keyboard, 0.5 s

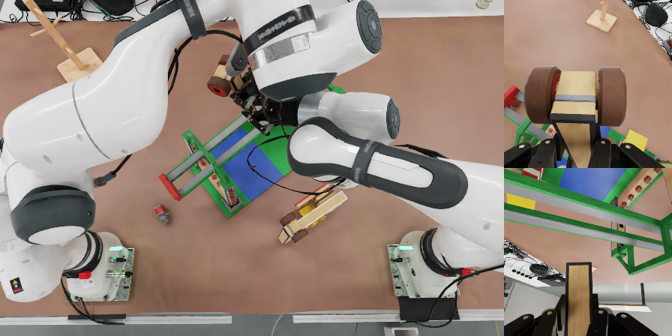R -11 657 409, -71 58 39, -41 11 -91, 32. L -36 582 410, -51 80 31, 38 -12 92, 32. Camera 1036, -1 94 35, 100 1 0

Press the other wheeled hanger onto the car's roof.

R> d1 r1 w1 x32 L> f1 z19
